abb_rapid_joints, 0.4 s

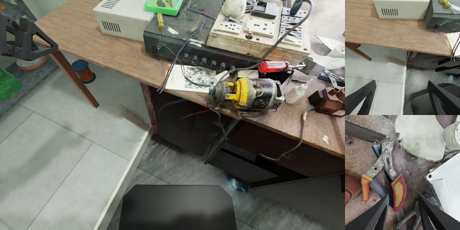R joints -50 68 45 -56 -63 53 64, 558 -566 68, 28 9 -96, 58 -81 10, 44. L joints 108 -81 -112 127 93 28 -42, 511 320 201, 64 -20 -74, -30 -95 0, 79. Torso joints 100. Base. Camera 217 26 410, 49 1 -87, 1 -100 0
T_ROB_R: MoveAbsJ [-50.2,68.0,45.0,-56.1,-62.8,52.6,63.6], vmax, fine, tool0;
T_ROB_R: g_MoveTo 44.4;
T_ROB_L: MoveAbsJ [108.2,-80.8,-111.8,127.2,92.7,28.2,-42.2], vmax, fine, tool0;
T_ROB_L: g_MoveTo 79.3;
Set_torso [100.0];
Set_base [0.0,0.0,0.0];

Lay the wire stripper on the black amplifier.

T_ROB_R: MoveAbsJ [-49.6,66.7,45.2,-54.7,-60.4,52.7,61.3], vmax, fine, tool0;
T_ROB_R: g_MoveTo 45.5;
T_ROB_L: g_MoveTo 79.6;
